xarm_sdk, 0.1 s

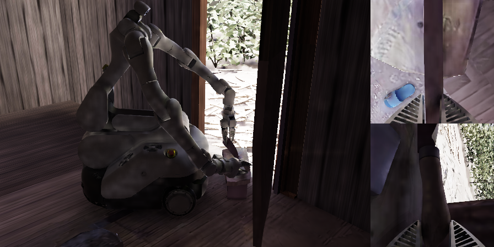R 550 -57 52, 72 60 -35, 40 6 92, 37. L 496 326 36, 4 5 -100, -99 -14 -5, 21. Base. Camera 199 -1720 914, 1 94 -34, 100 -1 0
right.set_servo_cartesian([549.6, -57.2, 52.5, 110.9, -11.3, 125.7])
right.set_gripper_position(260)
left.set_servo_cartesian([496.3, 325.8, 36.1, -177.3, 2.7, -81.7])
left.set_gripper_position(152)
base.move(0.0, 0.0, 0.0)

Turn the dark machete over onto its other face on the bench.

right.set_servo_cartesian([547.3, -59.2, 49.2, 112.3, -12.0, 125.4])
right.set_gripper_position(242)
left.set_servo_cartesian([492.2, 327.3, 36.3, -177.5, 2.8, -81.6])
left.set_gripper_position(103)
